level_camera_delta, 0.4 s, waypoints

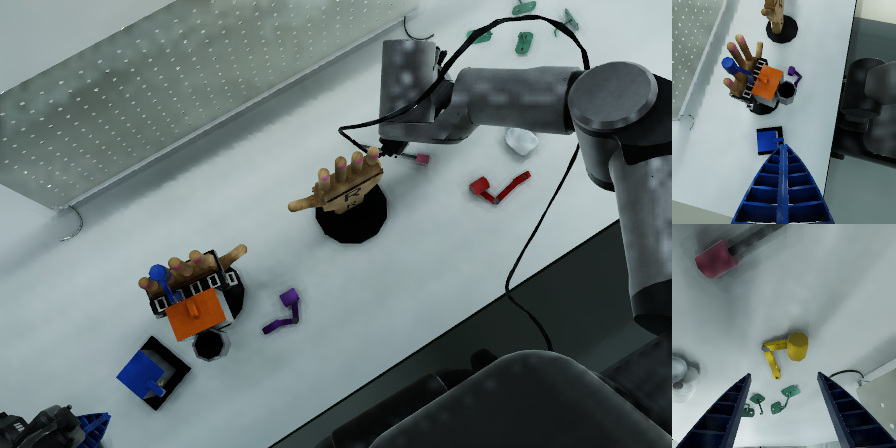R 173 999 425, 28 89 36, -79 0 62, 67. L -263 734 -78, 39 82 41, 73 0 -69, 0. Camera 1055, 0 98 20, 100 0 0

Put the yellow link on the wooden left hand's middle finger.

R502541503500501500501 L500500500500500500500
